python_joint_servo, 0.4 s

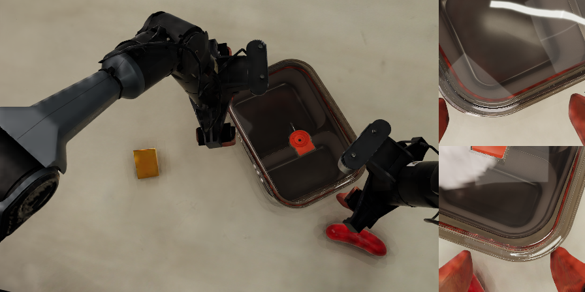R joints 11 98 -51 34 42 -81, 316 -195 78, 17 36 -92, 86 -50 -4, 65. L joints -30 125 -96 -17 57 55, 388 24 73, 4 -28 -96, -97 -25 3, 97. Camera 70 -37 887, 30 7 -95, 22 -98 0
right.servo_j([0.200, 1.714, -0.896, 0.597, 0.726, -1.413])
right.gripper.move(0.065)
left.servo_j([-0.527, 2.183, -1.680, -0.291, 0.990, 0.962])
left.gripper.move(0.097)

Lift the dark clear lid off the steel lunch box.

right.servo_j([0.242, 1.724, -0.913, 0.582, 0.697, -1.358])
right.gripper.move(0.052)
left.servo_j([-0.552, 2.186, -1.685, -0.276, 0.971, 0.925])
left.gripper.move(0.082)
